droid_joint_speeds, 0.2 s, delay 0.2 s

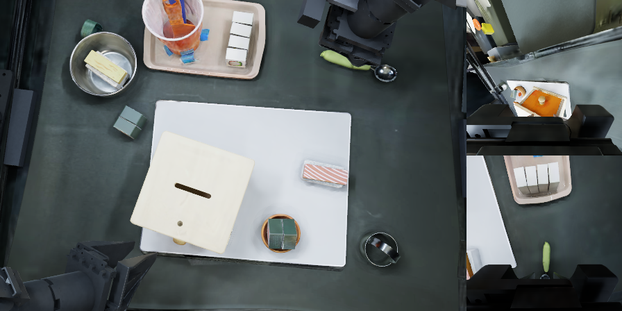R joints -32 102 72 -50 -4 -16, 156 -189 75, 3 18 -98, 98 -22 -1, 40. L joints -44 101 74 -44 -24 61, -194 142 127, 6 -50 -87, 25 85 -47, 43. Camera -118 4 705, 13 2 -99, 7 -100 -1

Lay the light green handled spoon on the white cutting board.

[0.01, 0.00, -0.01, 0.01, 0.02, 0.02, 0.44, -0.01, 0.01, -0.01, 0.01, -0.02, 0.00, 0.40]
